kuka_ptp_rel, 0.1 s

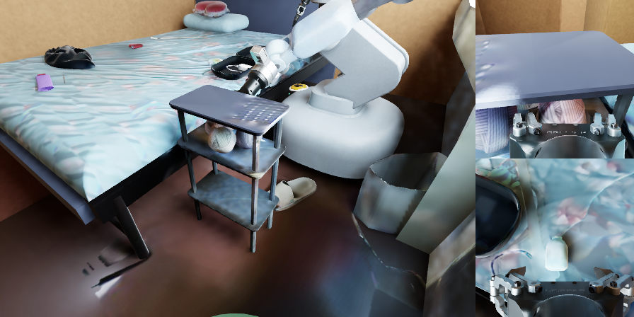R joints -78 -14 5 119 87 -20 7, 350 -360 149, 37 17 -91, 41 -91 0, 103. L joints 109 -66 -44 -101 -63 -22 -57, 81 653 41, 14 86 -50, 99 -16 0, 65. Camera -347 1148 407, 47 -63 -61, -81 -59 -2

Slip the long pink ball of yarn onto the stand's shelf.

R: GRIP(103.4)
L: PTP_REL {A1 -0.16, A2 0.12, A3 -0.07, A4 0.35, A5 -0.19, A6 0.05, A7 0.19}
L: GRIP(54.6)
